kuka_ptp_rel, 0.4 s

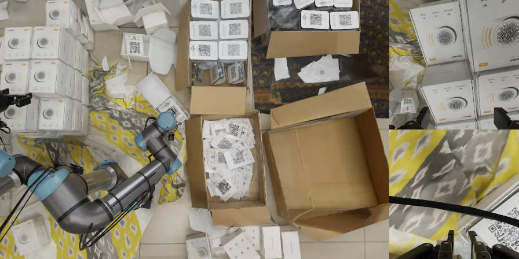R joints 51 -97 131 -124 -90 40, 372 -336 116, 0 0 -100, 98 19 0, 22. L joints 72 -126 111 -103 -81 -15, 375 263 441, 49 1 -87, 1 100 2, 88. Camera 250 -476 1529, 10 2 -100, 18 -98 0

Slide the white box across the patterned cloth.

R: PTP_REL {A1 0.12, A2 1.23, A3 0.83, A4 -2.07, A5 0.00, A6 0.10}
R: GRIP(22.8)
